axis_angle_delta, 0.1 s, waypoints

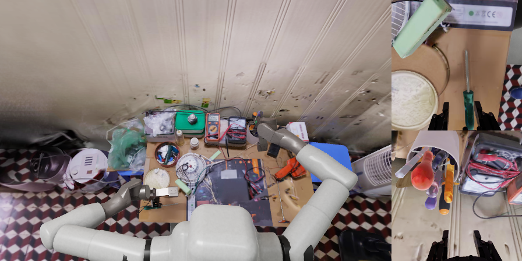R 615 -264 268, 61 -1 -79, -6 100 -6, 40. L 234 245 94, -1 -21 -98, -100 -6 2, 41. Camera 34 53 1361, 43 -1 -90, -3 -100 -1

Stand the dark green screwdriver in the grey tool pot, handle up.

right position: -1.3 0.7 0.7; rotation: -0.16 -0.91 -0.37 0.4; gripper: 4.2
left position: -2.2 2.5 -1.3; rotation: 0.91 -0.09 0.41 4.0; gripper: 4.1
